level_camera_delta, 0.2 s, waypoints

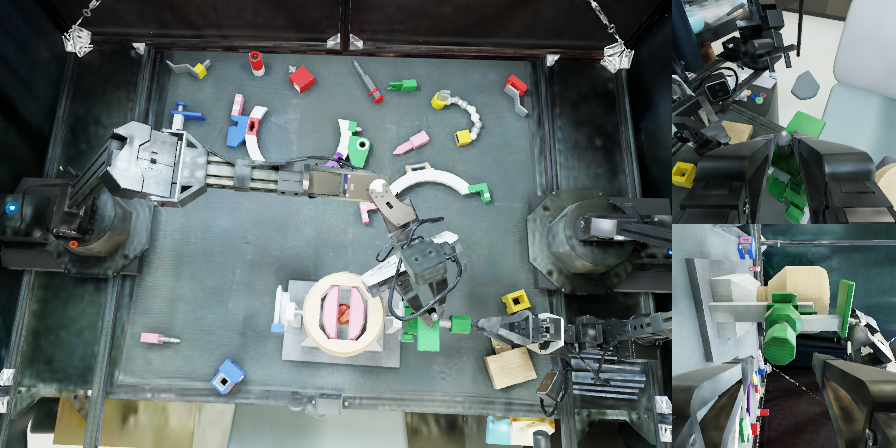R 241 885 72, -100 -1 6, 1 -100 0, 45. L 146 794 76, 41 45 -80, -89 0 -45, 12. Camera 1008, 0 96 27, 100 0 0

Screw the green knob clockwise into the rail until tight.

R494499500500500500501 L500500500500500500488
